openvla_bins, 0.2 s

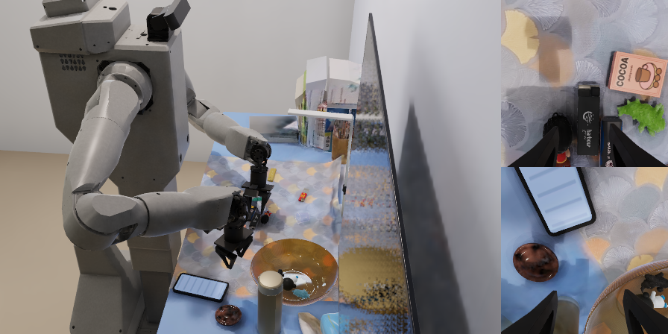R -47 274 1665, 1 83 56, 59 -46 67, 55. L 19 151 1980, -8 96 25, -97 -14 22, 41. Camera 1304, 0 -83 -56

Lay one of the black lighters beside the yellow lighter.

128 128 128 128 128 128 158 125 141 130 128 129 127 121
